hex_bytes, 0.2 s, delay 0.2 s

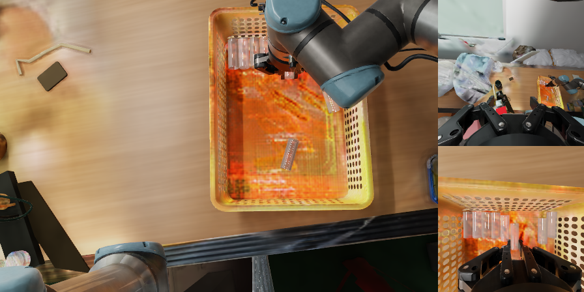R 12 886 283, 0 100 0, 100 0 2, 22. L -505 199 -36, -3 88 47, 99 -4 14, 88. Camera 906, -15 98 15, 99 15 0

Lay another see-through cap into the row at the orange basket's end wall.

8008008008008008009BF800800800800800800000
